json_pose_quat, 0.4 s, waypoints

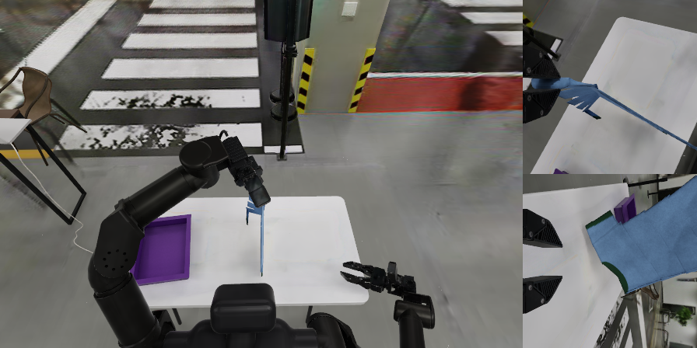R 330 -416 174, 44 85 -28, 89 -46 1, 34. L 458 -42 605, 36 -18 -92, -37 88 -31, 12. Camera -105 -48 1313, 65 -2 -76, -2 -100 0
{"right": {"position": [0.330, -0.416, 0.174], "rotation": [0.309, -0.683, -0.419, -0.512], "gripper": 0.034}, "left": {"position": [0.458, -0.042, 0.605], "rotation": [0.157, -0.213, 0.956, -0.130], "gripper": 0.012}}

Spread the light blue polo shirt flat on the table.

{"right": {"position": [0.342, -0.371, 0.168], "rotation": [0.308, -0.742, -0.385, -0.454]}, "left": {"position": [0.460, -0.018, 0.583], "gripper": 0.000}}
